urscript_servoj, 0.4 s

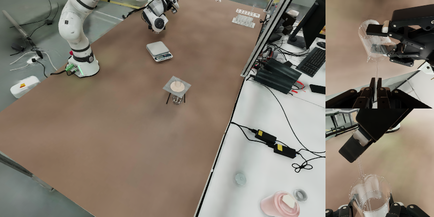R joints 38 41 29 -112 84 150 -141, 176 136 36, -42 69 -58, 85 52 0, 53. L joints -18 -3 -28 -158 -76 124 0, 144 153 118, -51 -62 -60, 45 -78 42, 6. Camera 854 -1153 880, -23 54 -81, 89 46 6
servoj([0.6582, 0.7242, 0.5128, -1.9577, 1.4709, 2.6241, -2.4538]) # right
rq_move(100) # right
servoj([-0.3085, -0.0464, -0.4837, -2.7635, -1.3317, 2.1717, 0.0035]) # left
rq_move(237) # left

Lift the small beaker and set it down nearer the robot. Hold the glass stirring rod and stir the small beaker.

servoj([0.6541, 0.7249, 0.5160, -1.9593, 1.4735, 2.6251, -2.4577]) # right
rq_move(217) # right
servoj([-0.3338, -0.0825, -0.5077, -2.8195, -1.4244, 2.2534, 0.1527]) # left
rq_move(255) # left
